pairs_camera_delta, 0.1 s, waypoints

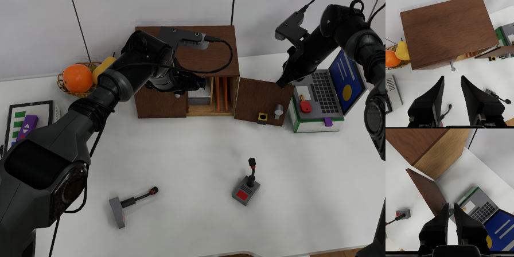R 223 -121 943, -25 35 90, 67 -61 42, 11. L -46 -96 873, 12 13 98, 97 20 -14, 35. Camera 869, 0 -56 -83

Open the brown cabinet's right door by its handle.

R: position x=-1 y=-2 z=+0 rotation rx=+0.8 ry=+0.5 rz=+1.1 grip=-6 | L: position x=+0 y=+0 z=+0 rotation rx=+0.0 ry=-0.3 rz=-0.2 grip=-1
